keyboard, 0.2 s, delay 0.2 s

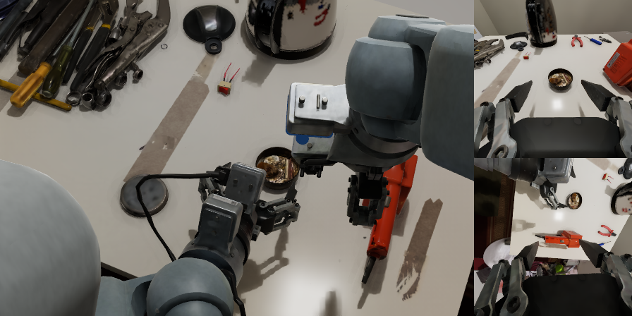R 141 754 471, 3 97 25, 9 -26 96, 81. L 34 899 580, 29 44 85, 95 2 -33, 92. Camera 952, 0 83 56, 100 0 0

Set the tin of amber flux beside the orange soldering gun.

L> r1 s1
